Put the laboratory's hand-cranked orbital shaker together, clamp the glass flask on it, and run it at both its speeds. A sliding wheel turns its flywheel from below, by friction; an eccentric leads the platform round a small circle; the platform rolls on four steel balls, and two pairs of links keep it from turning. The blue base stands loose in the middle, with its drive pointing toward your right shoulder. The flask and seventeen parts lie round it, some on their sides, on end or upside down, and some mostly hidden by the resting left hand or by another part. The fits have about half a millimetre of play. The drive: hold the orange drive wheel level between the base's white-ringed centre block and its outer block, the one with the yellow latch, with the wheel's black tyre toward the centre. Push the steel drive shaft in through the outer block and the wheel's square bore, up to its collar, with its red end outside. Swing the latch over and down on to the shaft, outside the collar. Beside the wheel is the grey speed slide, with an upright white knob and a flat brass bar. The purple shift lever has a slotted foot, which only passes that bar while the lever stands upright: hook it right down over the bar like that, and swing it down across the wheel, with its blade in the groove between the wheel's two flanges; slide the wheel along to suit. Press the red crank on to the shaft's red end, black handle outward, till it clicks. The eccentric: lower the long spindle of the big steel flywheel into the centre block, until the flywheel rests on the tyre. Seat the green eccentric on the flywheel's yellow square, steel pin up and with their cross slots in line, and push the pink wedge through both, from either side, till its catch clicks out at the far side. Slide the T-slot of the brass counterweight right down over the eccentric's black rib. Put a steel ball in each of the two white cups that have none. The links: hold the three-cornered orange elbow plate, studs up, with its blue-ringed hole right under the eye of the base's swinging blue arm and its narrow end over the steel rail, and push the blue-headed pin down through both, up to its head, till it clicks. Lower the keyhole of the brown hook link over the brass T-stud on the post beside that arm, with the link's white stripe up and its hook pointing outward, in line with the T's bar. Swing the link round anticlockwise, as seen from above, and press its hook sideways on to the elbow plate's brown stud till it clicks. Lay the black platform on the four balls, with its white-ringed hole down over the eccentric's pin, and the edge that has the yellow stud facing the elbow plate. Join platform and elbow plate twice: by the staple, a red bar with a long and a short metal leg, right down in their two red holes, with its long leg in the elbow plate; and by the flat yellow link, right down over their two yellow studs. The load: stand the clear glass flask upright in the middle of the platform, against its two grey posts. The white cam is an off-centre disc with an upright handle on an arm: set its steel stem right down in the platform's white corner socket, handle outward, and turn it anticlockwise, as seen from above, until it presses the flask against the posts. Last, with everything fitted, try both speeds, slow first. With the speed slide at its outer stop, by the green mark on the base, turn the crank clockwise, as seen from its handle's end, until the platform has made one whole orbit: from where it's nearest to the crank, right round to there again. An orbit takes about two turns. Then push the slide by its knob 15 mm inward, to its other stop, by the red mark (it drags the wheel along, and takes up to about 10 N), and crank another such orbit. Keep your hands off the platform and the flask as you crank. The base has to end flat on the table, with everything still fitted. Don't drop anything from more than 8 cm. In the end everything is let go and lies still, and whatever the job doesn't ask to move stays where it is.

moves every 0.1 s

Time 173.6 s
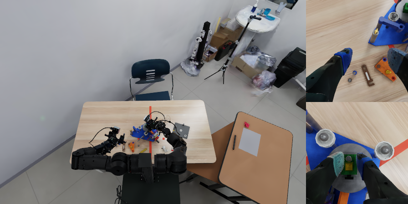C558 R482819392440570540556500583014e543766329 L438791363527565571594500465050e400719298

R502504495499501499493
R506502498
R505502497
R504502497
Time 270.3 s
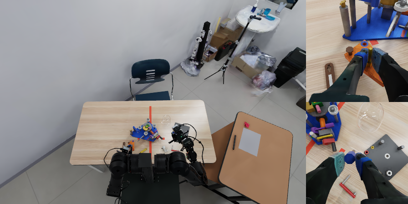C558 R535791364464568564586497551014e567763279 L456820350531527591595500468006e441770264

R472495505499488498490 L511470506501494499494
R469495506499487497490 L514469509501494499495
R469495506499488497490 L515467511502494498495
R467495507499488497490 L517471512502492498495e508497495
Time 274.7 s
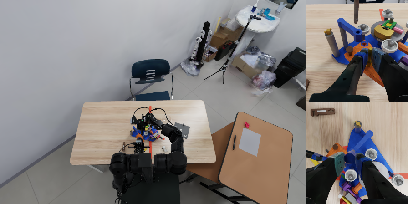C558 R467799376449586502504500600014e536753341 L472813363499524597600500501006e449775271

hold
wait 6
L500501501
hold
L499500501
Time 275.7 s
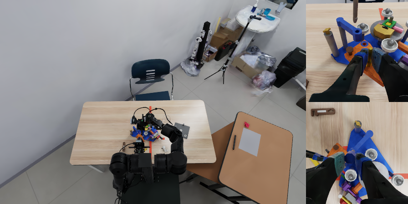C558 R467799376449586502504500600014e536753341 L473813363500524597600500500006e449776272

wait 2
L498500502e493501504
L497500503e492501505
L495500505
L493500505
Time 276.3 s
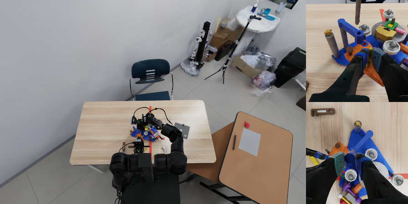C558 R467799376449586502504500600014e536753341 L472813364500524597600499501006e448776273

L494500505
L495500505
L494500505
L494500505
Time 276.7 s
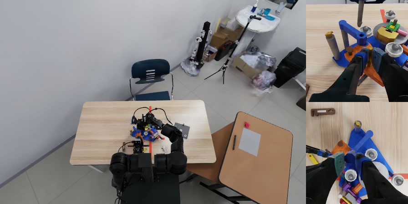C558 R467799376449586502504500600014e536753341 L471813366500524597600499500006e447776274

L496500503
L497500501
L498500501
L498500500
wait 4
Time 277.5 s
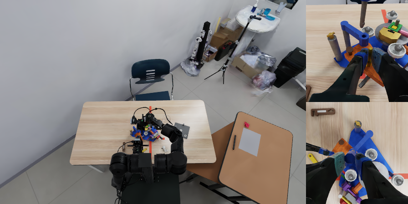C558 R467799376449586502504500600014e535753342 L470813366500524597600500500006e446776274

hold
R500501499499500498490 L499501501
R500501499498500495490 L498501501
R500501500498500494490
R500500500498500494490
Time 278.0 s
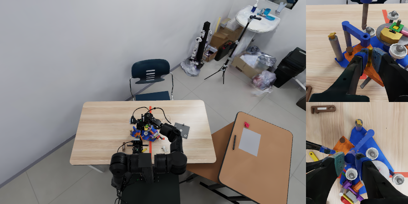C558 R466799376454589500504501600014e533753342 L469813367500524597600500500006e446776274

R501504500499500496490
R500505500
R501508500
R500506500
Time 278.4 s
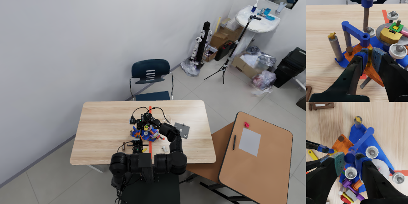C558 R467801376456590500504501600014e532752342 L469813367500524597600499500006e446776274

R500504499
R500502499
R500502499
R500502499
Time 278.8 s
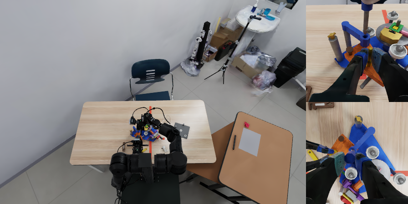C558 R467802376456590500504502600014e532752342 L469813367500524597600499500006e446776274

hold
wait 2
R500501499 L501500499
R500503499499500500490 L501501499
R500502499
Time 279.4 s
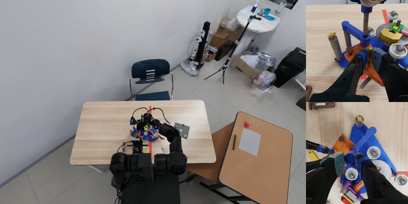C558 R467802376456590499504502600014e532753342 L469813367500524597600500500006e446776274

hold
R500501500
hold
hold
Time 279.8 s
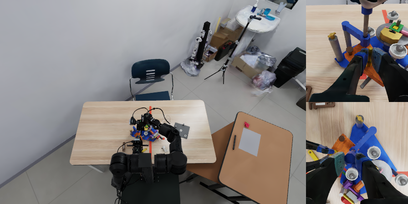C558 R467803376456590499504503600014e531753342 L469813367500524597600500500006e446776274

R500501500
R500503500
R500504500
R500506499
R500507500
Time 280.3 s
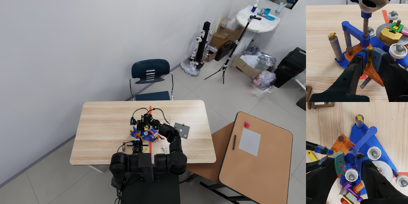C558 R466804376456590499504503600014e531753342 L469813367500523597600500500006e446776274

R500506500
R501507500
R502509501
R502508500
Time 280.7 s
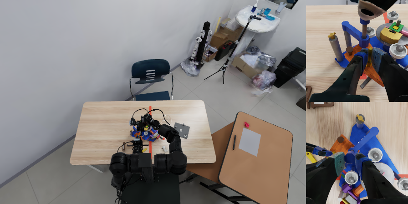C558 R466806375455589499503503600014e531754342 L469813367500523597600500500006e446776274

R502504500
R501502500
R501502500
R501502500
R502502501
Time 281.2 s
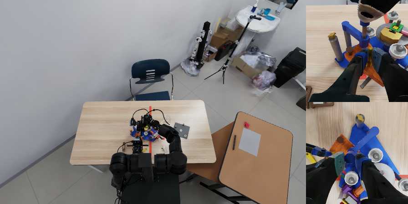C558 R466807375455589499504503600014e530754341 L469813367500523597600500500006e446776274

R502501500
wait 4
L499500499
L498500497499500500494
L498500498
L499500498
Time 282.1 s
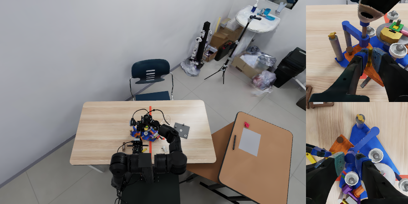C558 R466807375455589499504503600014e530754341 L469813366500524597600500500006e446776274

hold
hold
hold
hold
hold
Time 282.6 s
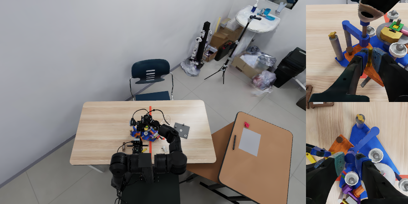C558 R466807375455589499504503600014e530754341 L469813366500524597600500500006e446776274

hold
hold
L499500500
L498500499
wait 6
R500502501
R500503501
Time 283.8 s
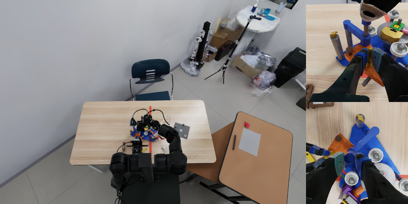C558 R466807375455589499504503600014e530754341 L469813366500524597600500500006e446776274

R499503500
R499503499
R499504499
R499505499
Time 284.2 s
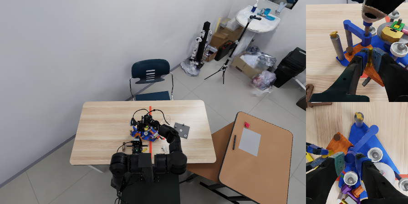C558 R466808376455589500504503600014e530754341 L469813366500524597600500500006e446776274

R499505499
R500500500
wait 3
R500498502
R501496503501501500490
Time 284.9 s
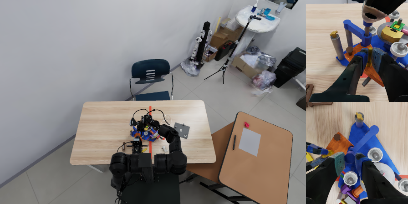C558 R467808376456590499504502600014e530754341 L469813366500524597600499500006e446776274

R501496503
R499495501
R499496501
R499497500
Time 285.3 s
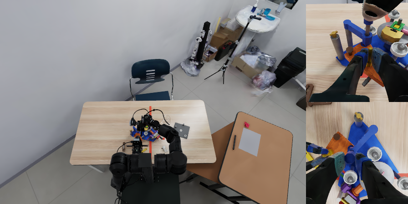C558 R467807376456590500504502600014e530754341 L468813366500524597600499500006e446776274

hold
hold
hold
hold
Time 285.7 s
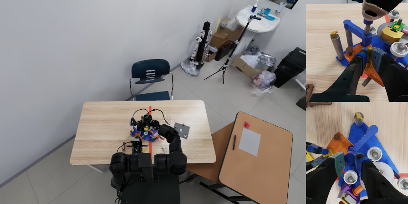C558 R467807376456590500504502600014e530754341 L468813366500524597600499500006e446776274

L503500502
L505499504501500500494
L505498504
L503498503
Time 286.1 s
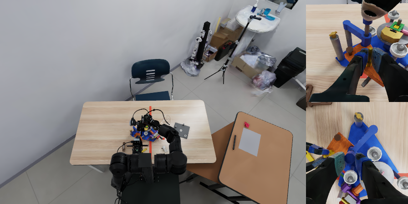C558 R467807376456590500504502600014e530754341 L469813366500524597600499501006e446776274

L502498503
L502499503
L502499502
L502499502
L501499502
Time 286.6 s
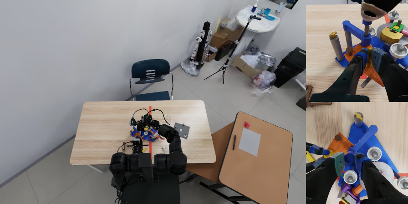C558 R467807376456590500504502600014e531754341 L469813366499524597600499501006e446776274

L501499501
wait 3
L501500500
L501502500499501500494
L501502500
hold
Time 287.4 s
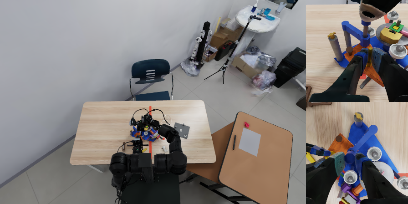C558 R467807376456590500504502600014e531754341 L469813367500524597600499501006e446776275

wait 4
R500503499
R499505498500499500490
R500506498
R499505499
R500506500
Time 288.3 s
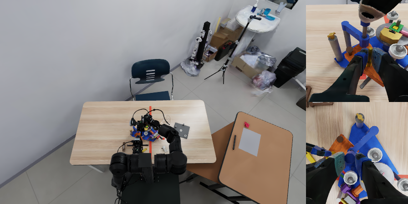C558 R466807376455589499503502600014e531754341 L469813367500524597600499500006e446776275

R501507500
R500507500
R500507499
R499508499
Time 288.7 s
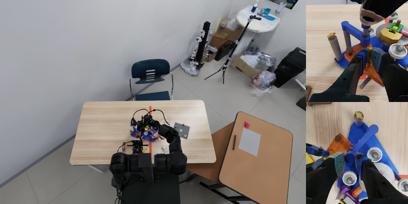C558 R467809376455590500503502600014e530754341 L469813367500524597600500500006e446776275

R499510499
R499511499
R500500500500500500490
R500500500
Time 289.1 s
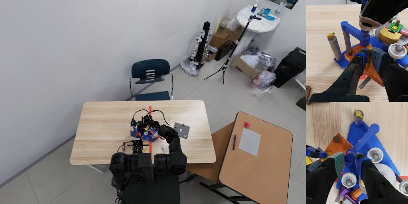C558 R467811376456590500503501600013e530755341 L470813367500524597600500500006e446776275

hold
R500502499
hold
hold
R499504499
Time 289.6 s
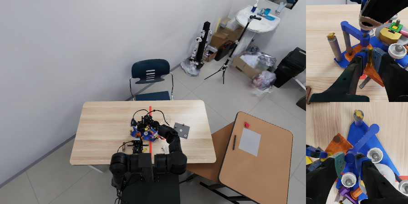C558 R467810376456590500502502600013e530755341 L470813367500524597600500500006e446776275

R499507499
R500507500
R500508500
R499508500
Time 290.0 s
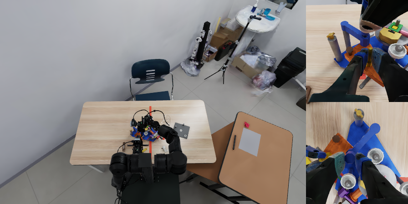C558 R467812376455589499502502600013e529755341 L470813367500524597600500500006e446776275

R499509500
R500507500
R499503500
R499503500
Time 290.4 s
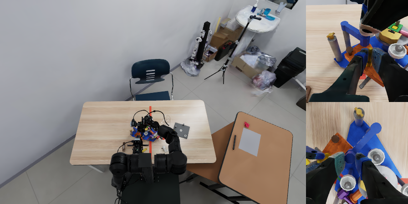C558 R467813376455589499502502600013e529755341 L470813367500524597600500500006e446776275

R500503500
R500503500
R500503500
R500503500
R500503500
R500503500 L499499499
R500503500 L499498498
R500503500 L499498499
R500503500
R500503500
R500503500
R500503500
R500503500
R500503500
R500503500
R500503501
R500503501
R500501501500501500518 L500500500500500500521
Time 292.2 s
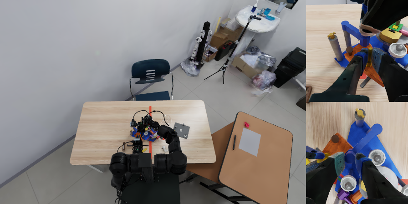C558 R466813376455589499501502600015e529755341 L469813366500524597600500500007e446776274

R499499502500501501518 L499500500500500499521
R499499501500501500515 L499500501500500499516
hold
hold
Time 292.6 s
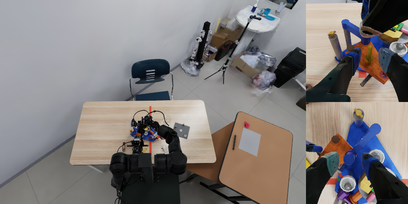C558 R466813376455589499502502600030e529755341 L469813366500525597600499500025e446776274

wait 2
R506487503 L500496489501500501500
R513474506502500500500 L501493478
R513474508 L500495477
R518482500502507502500 L498499474494500500500
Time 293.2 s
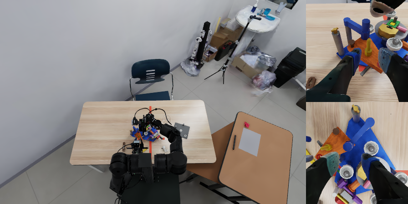C558 R470806378455589502504500600030e535754341 L469811360500525597600499500025e444773269

R523488490501513504500 L494499472490500501500
R531488488502515505500 L488501473484500501500
R533486489503515505500 L483502478482500500500
R519489493502509503500 L488499488489500500500e496489487
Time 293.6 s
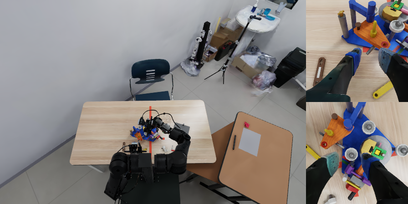C558 R482801375452587514524497597030e550756335 L466811352501543591600499499025e439768263

R520491493502508503500 L486501492490500501520e499492490
R526489492503511504500 L484503491487499500520
R529492494502511503500 L485500493489499500512
R527492493502510504500 L484501495489500500500
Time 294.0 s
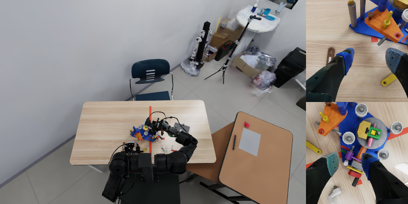C558 R492798372451584524537496593030e561756328 L460812349500557582600499500045e437765261

R529491493503512505500 L482504495487500500500
R531493494503512503500 L482502497489500501500
R529493492503511503500 L482502498489500501500
R531492492503512504500 L480503499488500501500e490500507
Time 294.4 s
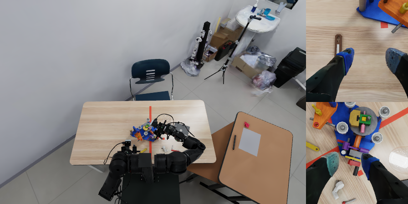C558 R503795370452580536553494585030e571753319 L453814346500571570600499501045e432764262

R531495493502511503500 L481502502490500501500
R530495492502511503500 L481503504490499501500
R533494491503512504500e520483468 L480505503488500500500
R530496492502511502500e516484472 L482503505491500501500
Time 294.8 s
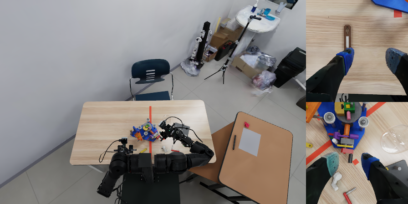C558 R517792368456577547566493574030e579747308 L447816346500582558600499501045e428765267

R529498492502511503500 L481505506490500501500
R531496492503513505500 L481510505486500500500
R530499493501511502500 L482506507490499501500
R528499492502511502500 L484507509490499502500
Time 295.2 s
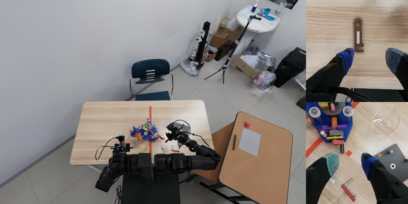C558 R528791366460572556578495562030e584737300 L440820347500591542600499502045e424767273

R529498492503513504500 L485513506487500501500
R525501493501510501500 L487509507491500501500
R518502494501508501500 L493511508495499500500
R515501495502509503500 L497516507495500500500
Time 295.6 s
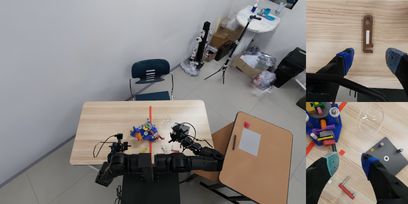C558 R536790365466568565587496550030e586727297 L436825348499595531600500502045e423769280

R517502494501509502500 L497518506495500500500
R513502494500507502500 L499514507497500500500
R508501496500504501500 L500508505
R507502497500504501500 L501503503
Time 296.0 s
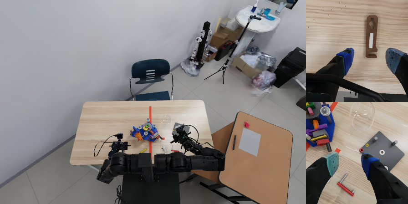C558 R541790363470566569591497542030e586722296 L435830349499597526600500502045e424770284

R507502498501505502500 L501501502
R509502497501506501500 L501500502
R509502497501506501500 L502500502
R508502497500506501500 L502500502
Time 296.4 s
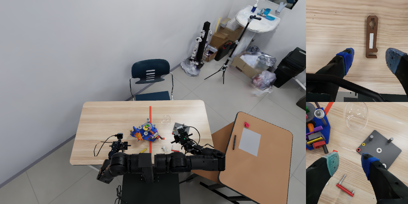C558 R544791363474564572594499535030e586721296 L435830349499597526600500502045e424770284

R507503497500506501500 L502500501
R504501498500503501500
R501501498
hold
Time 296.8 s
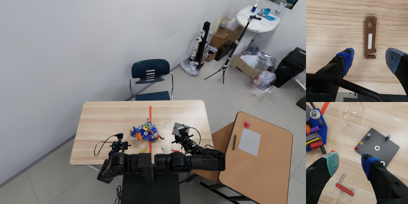C558 R545791363477564574595499531030e586721296 L435830350499597526600500502045e424771284

hold
hold
L501507503500499499488
L502513504500500499488
L503515504500500499493
